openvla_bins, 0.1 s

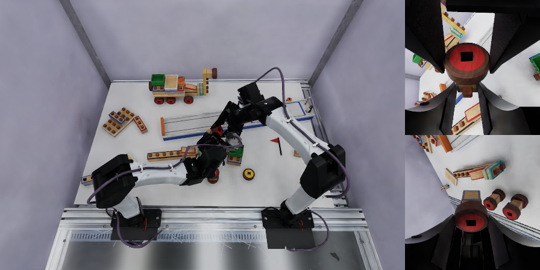R 64 -20 879, -61 19 77, 69 60 39, 51. L 30 6 900, 21 -70 68, 70 59 40, 31. Camera 960, -2 -51 -86

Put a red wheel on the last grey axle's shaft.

127 130 130 127 129 127 33 132 126 124 129 134 127 0
